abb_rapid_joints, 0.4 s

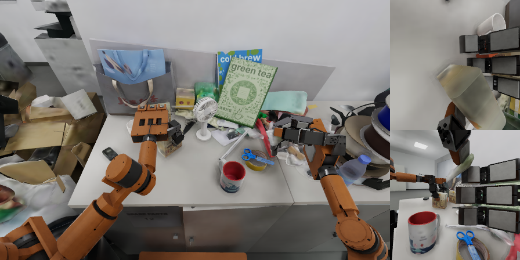R joints 80 -104 -74 -115 34 19 34, 489 -248 234, 5 100 -3, -59 5 81, 11, tips -134 -61 123, -116 -78 115, -87 -99 113, -67 -125 102. L joints -104 -94 -49 101 61 -55 122, 586 106 74, -13 -16 -98, 60 77 -20, 21, tips -136 59 129, -147 116 117, -102 122 113, -63 131 104. Torso joints 607. Base. Head 0 46. Camera 85 1 656, 69 0 -72, 1 -100 1
T_ROB_R: MoveAbsJ [80.3,-103.8,-73.6,-115.1,34.1,19.3,34.3], vmax, fine, tool0;
T_ROB_R: g_MoveTo 11.0;
T_ROB_R: Set_thumb [-134.3,-60.6,123.3];
T_ROB_R: Set_index [-115.6,-77.7,114.7];
T_ROB_R: Set_middle [-86.6,-98.8,113.2];
T_ROB_R: Set_ring [-67.2,-125.4,102.0];
T_ROB_L: MoveAbsJ [-104.4,-94.3,-49.0,100.6,61.0,-54.9,122.2], vmax, fine, tool0;
T_ROB_L: g_MoveTo 21.3;
T_ROB_L: Set_thumb [-136.2,58.5,129.0];
T_ROB_L: Set_index [-146.9,116.4,116.8];
T_ROB_L: Set_middle [-101.7,122.4,112.9];
T_ROB_L: Set_ring [-62.9,131.4,104.4];
Set_torso [607.3];
Set_base [0.0,0.0,0.0];
Set_head [0.0,46.0];

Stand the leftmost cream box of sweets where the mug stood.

T_ROB_R: g_MoveTo 10.0;
T_ROB_R: Set_thumb [-134.1,-60.8,123.1];
T_ROB_R: Set_index [-115.8,-77.8,114.7];
T_ROB_R: Set_middle [-87.1,-99.3,113.4];
T_ROB_R: Set_ring [-67.7,-125.9,102.2];
T_ROB_L: MoveAbsJ [-104.4,-94.2,-48.9,100.0,61.5,-54.9,121.4], vmax, fine, tool0;
T_ROB_L: g_MoveTo 19.5;
T_ROB_L: Set_thumb [-136.3,58.5,128.9];
T_ROB_L: Set_index [-147.4,116.8,116.6];
T_ROB_L: Set_middle [-102.0,122.7,113.0];
T_ROB_L: Set_ring [-62.5,131.0,104.2];
Set_head [0.0,45.9];
